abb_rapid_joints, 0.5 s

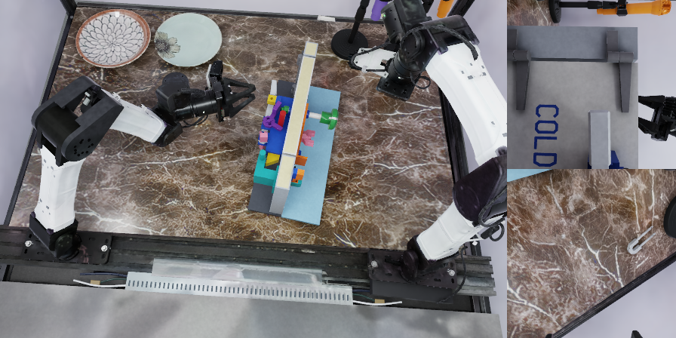R joints 23 98 99 -75 16 -50, 361 -316 225, 34 -16 -93, 86 -36 37, 42. L joints -38 125 59 64 32 -91, 375 -1 136, 35 -94 -2, 4 -1 100, 32. Camera -156 -26 926, 39 1 -92, 6 -100 2
T_ROB_R: MoveAbsJ [23.4,98.2,99.4,-74.8,15.7,-49.6], vmax, fine, tool0;
T_ROB_R: g_MoveTo 41.9;
T_ROB_L: MoveAbsJ [-37.7,125.1,59.1,63.9,31.8,-90.6], vmax, fine, tool0;
T_ROB_L: g_MoveTo 31.7;

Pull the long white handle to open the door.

T_ROB_R: MoveAbsJ [11.0,106.9,98.5,-66.2,5.8,-36.5], vmax, fine, tool0;
T_ROB_L: MoveAbsJ [-38.2,124.9,59.8,63.6,31.3,-91.0], vmax, fine, tool0;
T_ROB_L: g_MoveTo 31.8;
